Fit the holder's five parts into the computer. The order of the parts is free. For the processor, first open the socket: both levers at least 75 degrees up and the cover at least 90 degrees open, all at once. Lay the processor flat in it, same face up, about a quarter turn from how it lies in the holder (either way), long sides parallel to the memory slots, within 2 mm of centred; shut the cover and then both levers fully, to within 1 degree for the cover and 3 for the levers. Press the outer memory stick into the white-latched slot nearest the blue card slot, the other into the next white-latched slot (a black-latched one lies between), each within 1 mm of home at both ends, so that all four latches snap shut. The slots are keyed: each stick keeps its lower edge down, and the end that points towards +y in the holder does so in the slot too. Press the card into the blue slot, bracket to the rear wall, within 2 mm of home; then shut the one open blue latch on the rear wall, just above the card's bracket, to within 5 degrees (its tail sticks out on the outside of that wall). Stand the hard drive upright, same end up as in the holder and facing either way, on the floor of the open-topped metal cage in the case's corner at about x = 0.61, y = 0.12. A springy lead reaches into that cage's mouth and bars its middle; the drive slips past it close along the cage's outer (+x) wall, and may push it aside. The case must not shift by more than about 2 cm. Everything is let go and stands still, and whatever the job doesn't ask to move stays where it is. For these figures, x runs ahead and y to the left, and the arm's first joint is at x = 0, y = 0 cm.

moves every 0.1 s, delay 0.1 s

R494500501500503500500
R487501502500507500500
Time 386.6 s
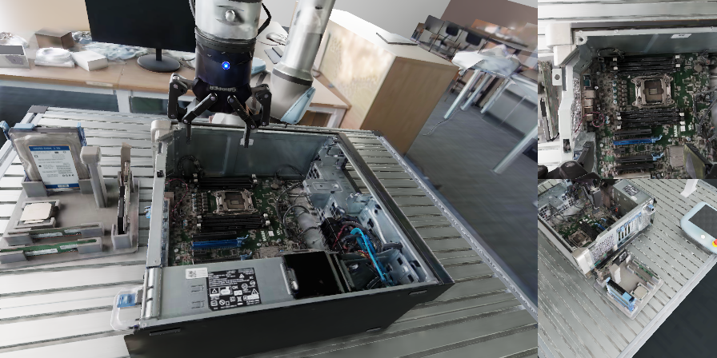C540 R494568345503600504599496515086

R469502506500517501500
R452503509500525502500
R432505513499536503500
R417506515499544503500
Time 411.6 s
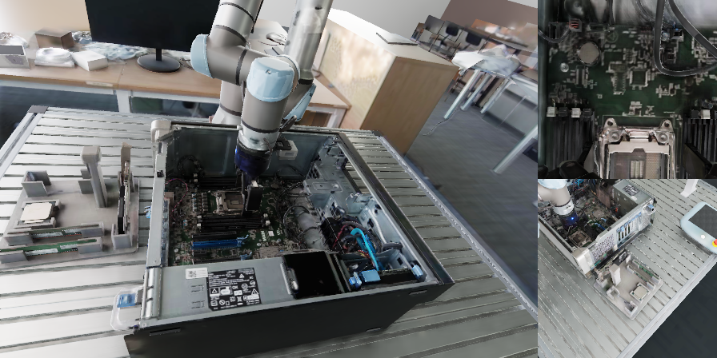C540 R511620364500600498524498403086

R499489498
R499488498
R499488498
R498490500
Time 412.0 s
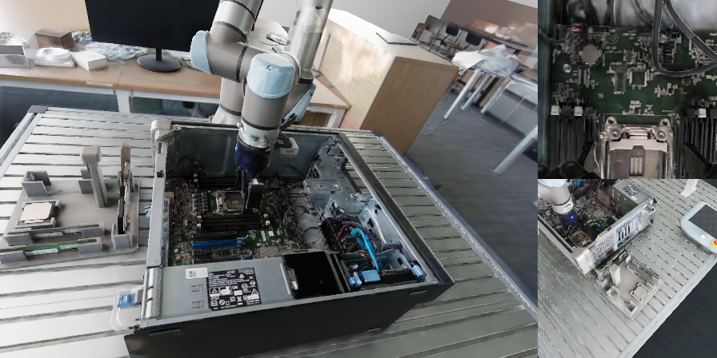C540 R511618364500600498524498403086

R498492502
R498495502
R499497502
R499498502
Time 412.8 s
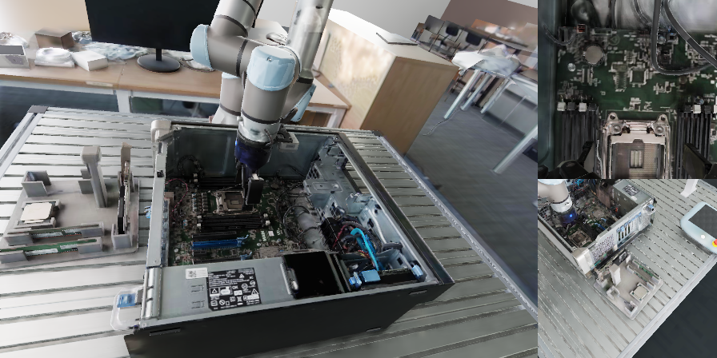C540 R510616364500600497524497403086

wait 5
R500492500
R500483500
R500476501501500500460
R500471502503500501460
R501476509508500502460
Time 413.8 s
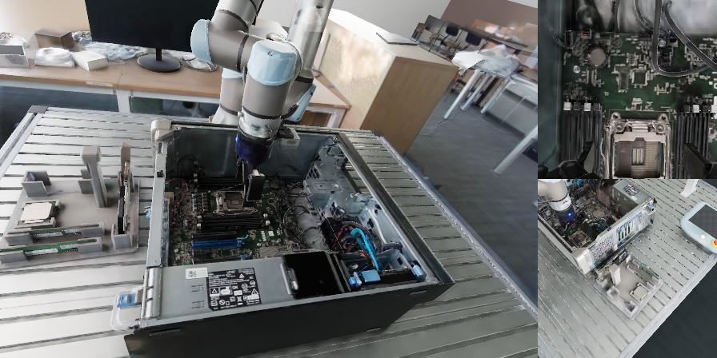C540 R510613365500600497524497403086

R502482515513500504490
R501488520517500505460
R500493522519500505460
R498499521518500505467
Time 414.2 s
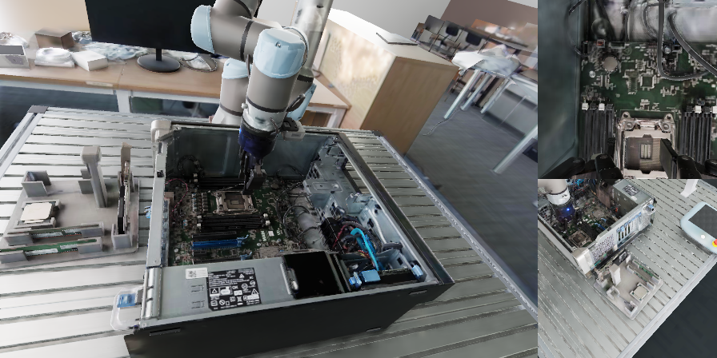C540 R511608368498600507524507403046

R498504518515500504467
R498510514510500503478
R498515510506500502491
R498518507503500501500
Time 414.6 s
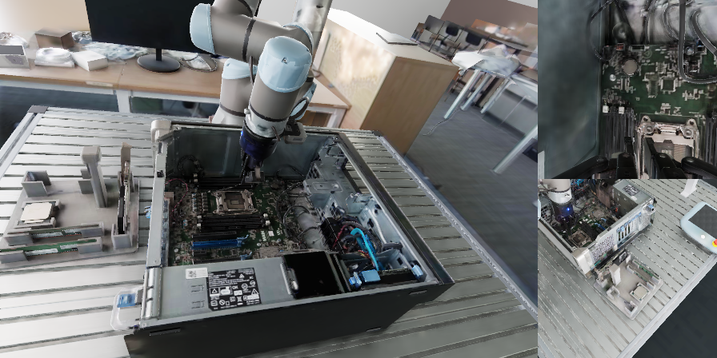C540 R510609373495598520523521405013

R499520506
R499516504
R499511503
R499506501501500500487
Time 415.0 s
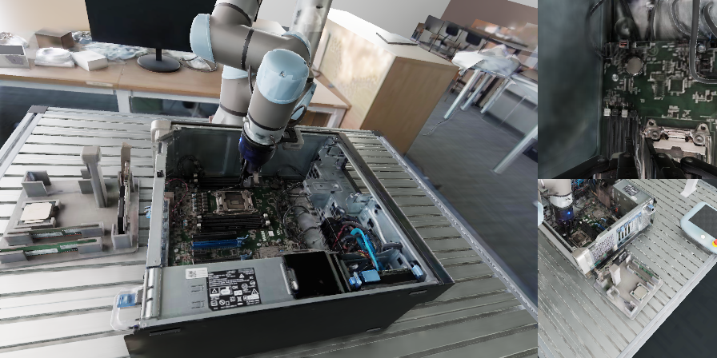C540 R510613374494598521523522405013

R499503501501500500487
R500502500500500500487
hold
hold
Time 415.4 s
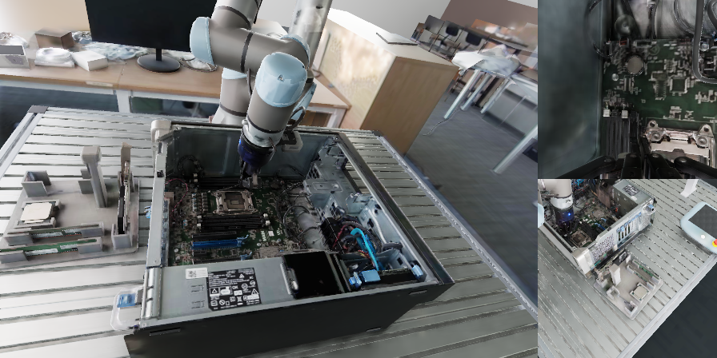C540 R510614374494597522523522405003

hold
R499499500
R498496500
R496492499501500500497
R494487499
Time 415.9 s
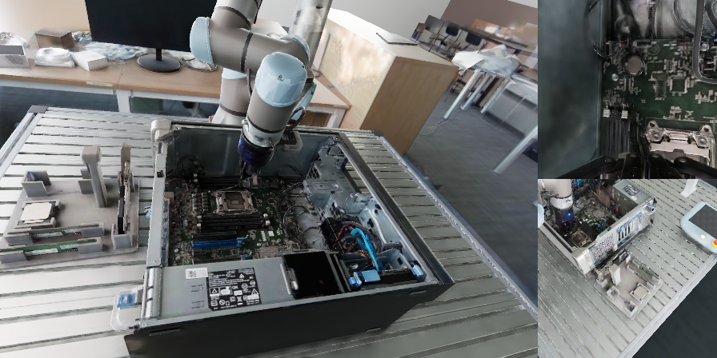C540 R510614374495598521523522405003

R492484498503500501497
R490483498503500501497
R488482497503500502497
R486482497503500502497
